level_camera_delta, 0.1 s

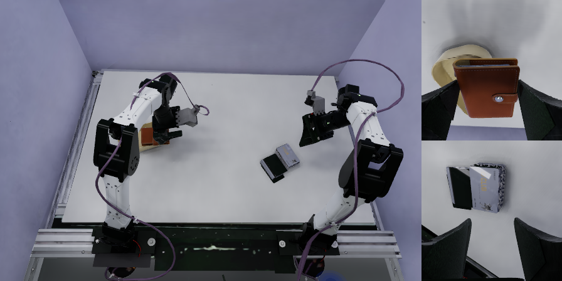R 379 838 502, -48 85 21, 82 34 46, 54. L -152 877 546, 15 99 1, 12 -1 -99, 73. Camera 957, 3 86 51, 100 -4 0

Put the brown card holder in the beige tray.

R500500500500500500501 L459498543499476506459
